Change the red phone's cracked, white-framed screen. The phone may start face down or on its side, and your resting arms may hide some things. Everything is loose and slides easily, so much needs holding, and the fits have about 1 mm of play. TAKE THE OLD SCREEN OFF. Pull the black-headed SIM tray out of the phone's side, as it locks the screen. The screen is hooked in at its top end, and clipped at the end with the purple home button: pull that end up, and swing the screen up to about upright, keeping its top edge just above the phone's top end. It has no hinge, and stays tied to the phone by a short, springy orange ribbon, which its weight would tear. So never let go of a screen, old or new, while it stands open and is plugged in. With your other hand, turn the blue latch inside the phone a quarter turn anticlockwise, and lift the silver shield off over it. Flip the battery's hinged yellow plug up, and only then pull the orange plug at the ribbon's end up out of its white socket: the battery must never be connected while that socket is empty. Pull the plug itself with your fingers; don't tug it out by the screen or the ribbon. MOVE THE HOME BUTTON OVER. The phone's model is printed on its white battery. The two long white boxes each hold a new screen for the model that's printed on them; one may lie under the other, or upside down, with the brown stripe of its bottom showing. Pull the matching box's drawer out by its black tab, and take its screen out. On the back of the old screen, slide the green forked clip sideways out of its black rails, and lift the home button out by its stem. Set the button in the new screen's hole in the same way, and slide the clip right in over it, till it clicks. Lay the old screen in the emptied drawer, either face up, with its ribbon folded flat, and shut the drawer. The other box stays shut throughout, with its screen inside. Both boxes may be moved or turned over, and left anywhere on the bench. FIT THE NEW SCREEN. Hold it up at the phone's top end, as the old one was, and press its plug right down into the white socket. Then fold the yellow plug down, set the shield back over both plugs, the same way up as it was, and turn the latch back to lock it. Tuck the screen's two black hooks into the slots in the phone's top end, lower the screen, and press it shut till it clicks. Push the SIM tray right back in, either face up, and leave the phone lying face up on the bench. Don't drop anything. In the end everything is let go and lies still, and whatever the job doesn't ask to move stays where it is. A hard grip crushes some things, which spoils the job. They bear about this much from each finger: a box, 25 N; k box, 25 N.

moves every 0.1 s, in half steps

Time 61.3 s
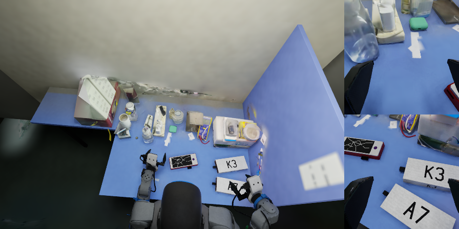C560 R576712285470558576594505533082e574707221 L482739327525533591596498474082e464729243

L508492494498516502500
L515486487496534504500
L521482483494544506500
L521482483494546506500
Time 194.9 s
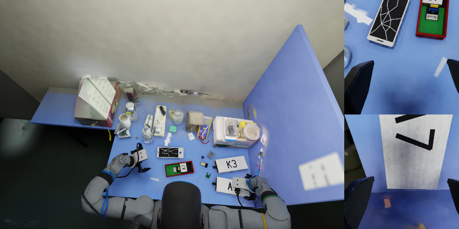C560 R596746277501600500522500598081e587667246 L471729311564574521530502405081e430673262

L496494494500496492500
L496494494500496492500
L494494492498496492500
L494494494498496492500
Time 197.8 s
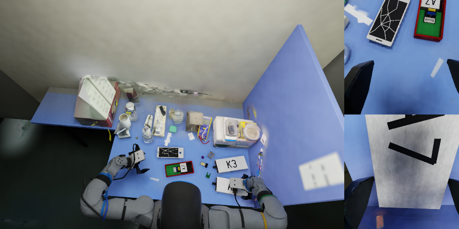C560 R596754278500600500519500598081e589675247 L470728309567571523532499405081e430672260

R502510498
R502508498
R502508498
R502508498
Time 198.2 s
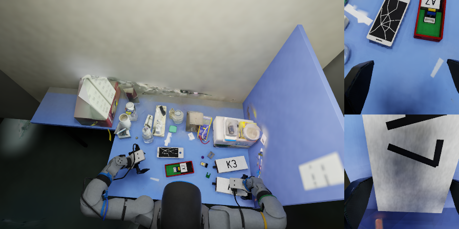C560 R596756278500600500519500598081e589676247 L470728309567571523532499405081e430672260

R502510498
R502508498
R502508498
R500508498
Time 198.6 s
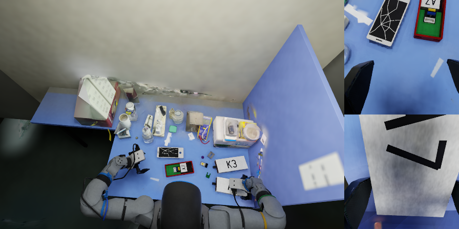C560 R596757278500600500519500598081e589677247 L470728309567571523532499405081e430672260

R500508498
R500506500
hold
hold
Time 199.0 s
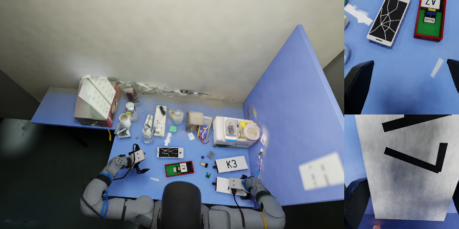C560 R596758278500600500520500598081e589678247 L470728309567571523532499405081e430672260

hold
R500500498500500500487
R500500498500500500487
R500500498500500500492
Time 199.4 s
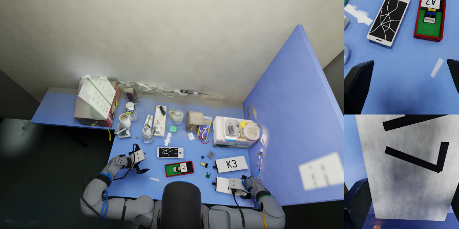C560 R596758278500600500520500598074e589678247 L470728309567571523532499405081e430672260

R500500498500500500494
R500500498500500500494
R500500498500500500494
R500500500500500500504
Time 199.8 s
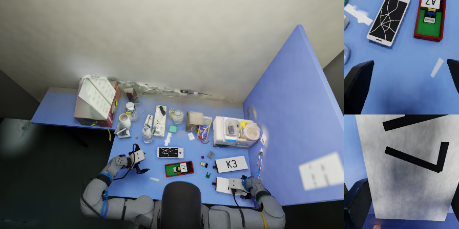C560 R596758278500600500519500598074e589677247 L470728309567571523532499405081e430672260

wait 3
R500488500
R500476500
R498466500
R492464504
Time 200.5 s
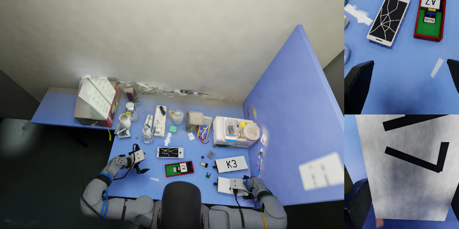C560 R597754277502600500519500598074e589674247 L470728309567571523532499405081e430672260

R492464504
R492476504
R486482509
R476484511
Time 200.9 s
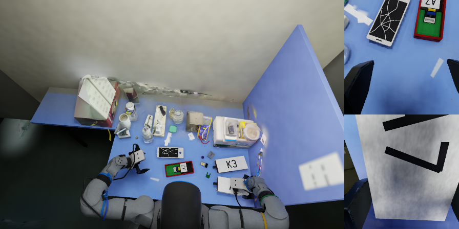C560 R595750277501600500519500598074e588671246 L470728309567571523532499405081e430672260

R473478513500502504500
R471476515
R471476517502500506500
R471476517
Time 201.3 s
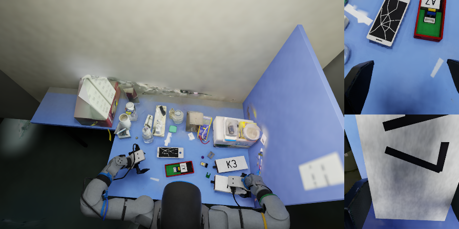C560 R591747279500600499519501598074e588669247 L470728309567571523532499405081e430672260

R477482513
R475488513502502504500
R473490515
R467490520500502506500
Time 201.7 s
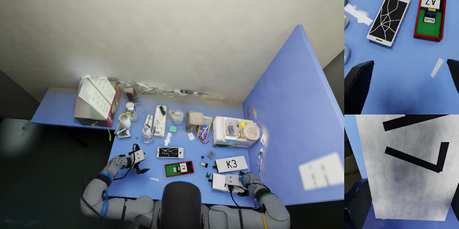C560 R587745280499600499519501598074e587668247 L470728309567571523532499405081e430672260

R463490520500500506500
R463490518500500506500
R463490518
R463490518500500506500
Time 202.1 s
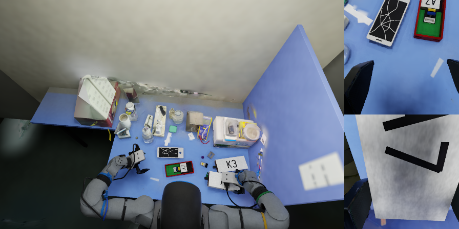C560 R582744283497600498519502598074e588669248 L470728309567571523532499405081e430672260

R467492516
R469490515500500506500 L504496502500504500500
R465490516 L510492502500508500500
R463490518502500506500 L514490503500510500500
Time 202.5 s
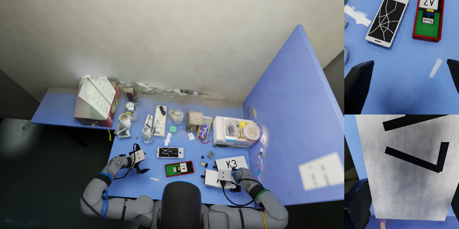C560 R577743284494600498519503598074e588672249 L471727309568571521531499405081e430672261

R463490518502500506500 L516488505500512500500
R463490518502500506500 L516488505498512500500
R463488518 L514486505498512500500
R463488516500500506500 L514486505500510500500
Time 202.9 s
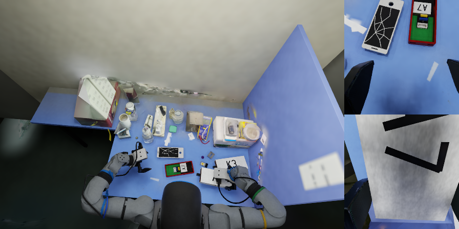C560 R571741287492600498519504598074e589674251 L473725309569570515524497403081e430673263

R469490515 L512488505500510500500
R469490515 L512488505500510500500
R467490516502500504500 L514488507500510500500
R465490516500500506500 L514486507500510502500
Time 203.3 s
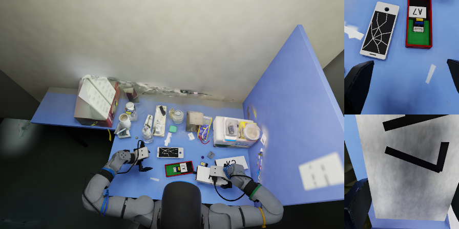C560 R566740288489599497520505598074e589677254 L476723310571570510519495402081e430674265

R465490516 L516486507500512502500
R465490516 L514486505500512500500
R465490514500498504500 L514486507500512500500
R467490516 L514486507502510500500
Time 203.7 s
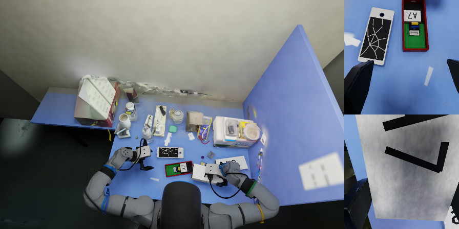C560 R560739290487599496520507598074e588680258 L478722310571570504513493401081e431674267

R471490515e495522520 L512486507502510500500
R471490515502498504500e493522522 L512486505502510500500
R471488519 L514486507500510500500
R469486521504500504500 L516484507500510500500
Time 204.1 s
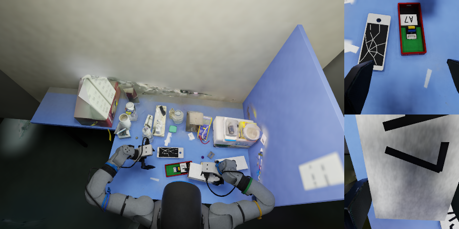C560 R555738292485599495520508598074e587683262 L480720310572570500507492401081e431675269

R465486522 L514484507500510500500
R465490516502498504500 L514484507502510500500
R465490516 L514484507502512500500
R467490516502498504500 L516484507502512500500
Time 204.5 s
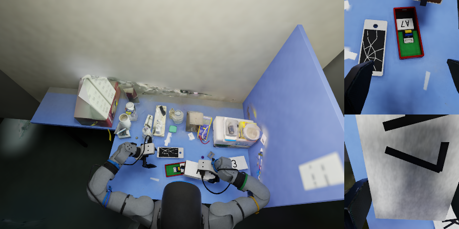C560 R550737294483598495519509598074e584685267 L483718311572570494501491400081e432676272

R471488515 L514486509502510502500
R471488517502500504500 L512486507502510500500
R469488517 L512484507502510500500
R465488518502500506500 L514482507502510500500
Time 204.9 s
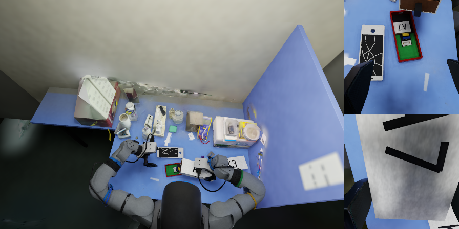C560 R545736296482598494519509598074e582687272 L485716311571569490495490401081e433676275

R465488518 L516482509502510500500
R463488518 L516484507500510500500
R463488516502498504500 L516484507500512500500
R465488514500498506500 L516482507502512500500
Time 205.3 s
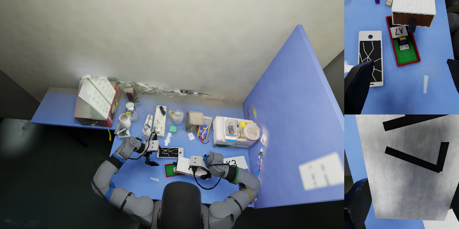C560 R540735298480598494519510598074e578688276 L487715311571569484489488401081e435676278

R469488513 L514484509502510500500
R469488513 L514490507504506500500
R471488513 L516496505504504500500
R471488511502498504500 L516498503504504500500
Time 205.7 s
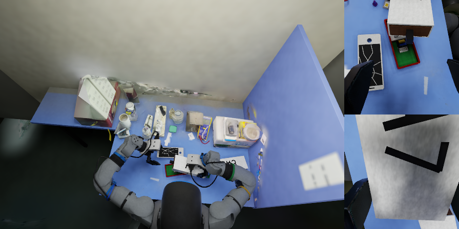C560 R535734300479598494519510598074e575688280 L489714312570569481486487402081e436677280

R473488511 L518500501504506500500
R474488511502498506500 L516500501
R476488511 L516500501
R478488511 L514500503
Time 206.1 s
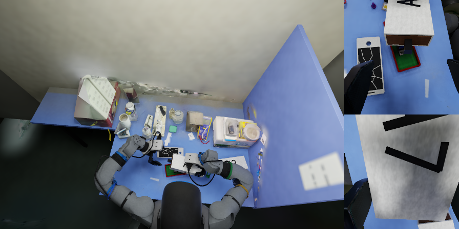C560 R533734301478597494520511597074e573688281 L491715311570569480485488402081e437677281

R476488511 L514500503502504500500
R478488509 L512500501
R480490507e490486510 L510500502
R482488509502498504500e492486510 L508500504
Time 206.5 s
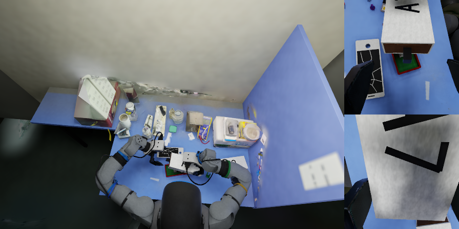C560 R531733302478597494520511597074e572688283 L493715311570569479483487402081e437677282

R482490505 L510500502
R482490505 L510500502
R480490507502496504500 L508500502502504500500
R480488507502496504500 L508500502
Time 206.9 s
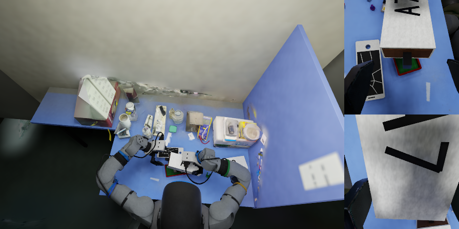C560 R530733302477597493520511597074e571687284 L494716311569569479483488402081e438678282

R482490507 L508500502
R480488507504496504500 L508500502
R482488507 L510502502
R480488507 L510502500
